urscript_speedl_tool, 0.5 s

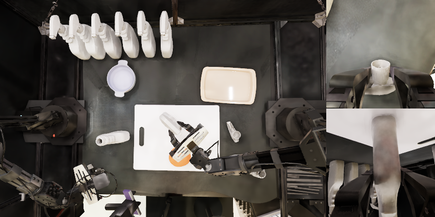R -7 761 -23, -49 70 51, -72 0 -70, 38. L -321 836 -220, 24 96 14, 41 4 -91, 30. Camera 856, -7 100 7, 100 7 0

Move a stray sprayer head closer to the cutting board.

speedl(in_tool([-0.023, -0.012, -0.027, 0.02, 0.00, 0.02]), a=5) # right
rq_move(255) # right
speedl(in_tool([0.016, -0.004, -0.040, 0.00, 0.01, -0.01]), a=5) # left
rq_move(255) # left
